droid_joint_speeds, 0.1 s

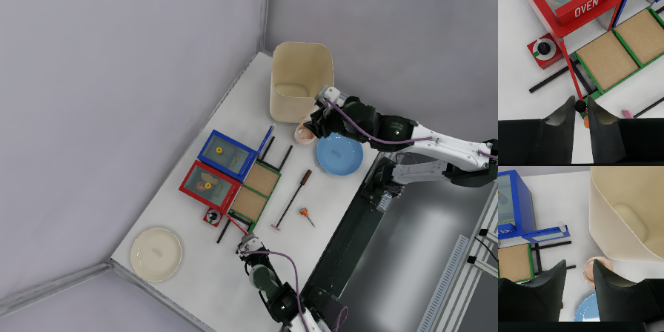R joints 14 80 77 -32 16 10, 394 -251 274, 85 -8 -52, -10 -100 1, 33. L joints -15 74 45 -2 11 6, 358 181 154, 77 -39 -51, -45 -89 0, 14. Camera 405 95 986, 10 -15 -98, -84 -54 0

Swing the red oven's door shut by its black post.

[0.07, 0.10, -0.25, 0.39, 0.02, -0.04, 0.62, -0.37, 0.17, 0.09, 0.12, -0.50, -0.27, 1.00]
